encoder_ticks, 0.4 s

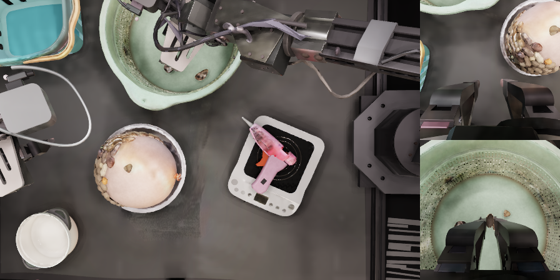R joints -24 14 17 -5 25 6, 214 -17 89, 26 51 -82, 90 -44 1, 9. L joints -3 -14 21 8 74 -31, 20 165 215, 8 -16 -98, -90 -43 -1, 27. Camera 22 -132 689, -3 8 -100, 0 -100 -8
1780,2206,2246,1988,2328,2120,9,2013,1885,2286,2134,2891,1692,27

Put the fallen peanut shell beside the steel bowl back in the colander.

1772,2287,2215,1995,2254,2108,2,2013,1885,2286,2134,2891,1692,28
